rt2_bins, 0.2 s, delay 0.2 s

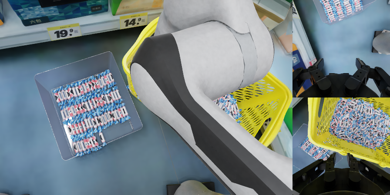R 343 -148 313, -11 -1 -99, -39 -92 6, 32. L 325 317 316, 0 2 -100, -100 0 0, 85. Camera 168 -22 830, 24 -17 -96, -4 -99 16

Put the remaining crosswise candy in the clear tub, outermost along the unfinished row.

0 136 107 121 127 126 109 159 128 128 128 128 128 128 0
